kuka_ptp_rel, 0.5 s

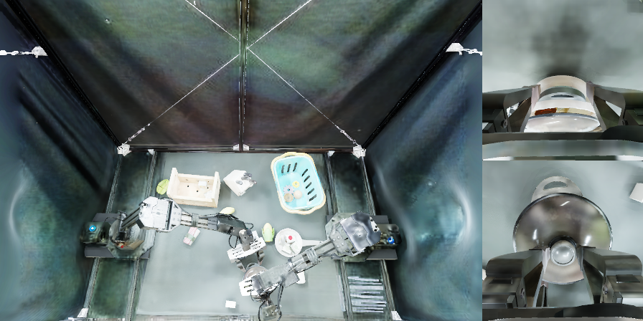R joints 25 19 1 0 67 -79, -185 -70 91, -1 1 -100, -25 97 1, 27. L joints -1 34 -2 -39 51 -91, -123 -47 37, -49 -20 -85, 38 -93 0, 57. Camera -230 7 1225, 44 -1 -90, 1 -100 1

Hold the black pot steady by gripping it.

R: PTP_REL {A1 0.11, A2 -0.21, A3 -0.04, A4 0.06, A5 -0.05, A6 0.09}
R: GRIP(0.2)
L: PTP_REL {A1 0.00, A2 0.06, A3 -0.01, A4 0.19, A5 0.01, A6 0.08}
L: GRIP(50.1)
